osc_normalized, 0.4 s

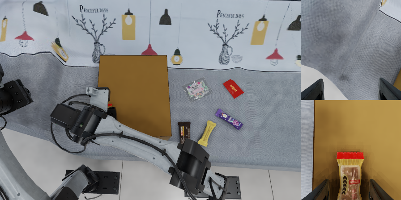R 232 169 149, 49 2 -87, 6 -100 2, 44. L 232 396 289, 43 26 -87, 51 -86 0, 60. Camera 52 8 806, 34 1 -94, 4 -100 0

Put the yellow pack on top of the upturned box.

[-0.219, -0.082, 0.371, 0.018, -0.001, 0.042, 0.07, 0.000, 0.000, 0.000, 0.000, 0.000, 0.000, -0.23]
